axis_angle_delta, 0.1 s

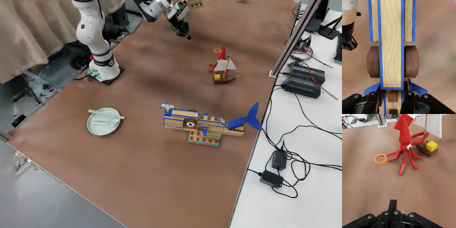R 395 -119 169, 68 9 -73, 1 -99 -11, 0. L 269 74 420, -1 3 -100, -73 68 3, 33. Camera 838 -1160 901, -28 50 -82, 88 48 -1

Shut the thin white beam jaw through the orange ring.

right position: 1.6 3.1 -2.8; rotation: -0.13 -0.89 0.45 7.5; gripper: 0.0
left position: 2.3 -0.2 2.0; rotation: -0.16 -0.09 0.98 8.5; gripper: 0.0
